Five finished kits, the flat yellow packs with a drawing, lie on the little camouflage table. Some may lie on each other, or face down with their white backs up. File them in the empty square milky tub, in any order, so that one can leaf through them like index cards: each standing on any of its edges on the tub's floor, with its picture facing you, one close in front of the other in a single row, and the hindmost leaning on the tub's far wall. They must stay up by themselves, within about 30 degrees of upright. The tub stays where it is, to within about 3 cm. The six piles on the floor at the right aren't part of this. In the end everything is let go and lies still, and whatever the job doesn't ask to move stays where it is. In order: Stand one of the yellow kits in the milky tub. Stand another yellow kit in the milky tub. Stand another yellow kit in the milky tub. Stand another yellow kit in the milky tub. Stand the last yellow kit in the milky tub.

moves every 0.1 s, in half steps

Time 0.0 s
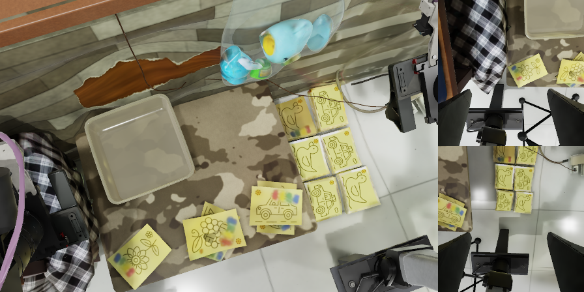C578 R578663302483588544594501534087 L437663255486588545595499531087

L505514498
L512528495
L525550491497512501500
L535560485495522502500
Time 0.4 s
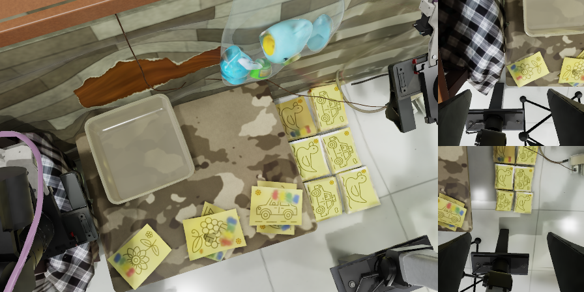C578 R578663302483588544594501534087 L439670254487590542596500529087

L550584479486546506500
L561606476477568508500
L570622471473584508500
L572624470471590507500
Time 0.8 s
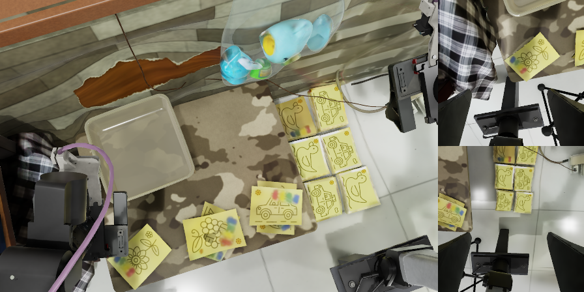C578 R578663302483588544594501534087 L447687251494594533600505503087

L572622470469592506500
L572624475469594506500
L566636478468594505500
L560642477466592505500
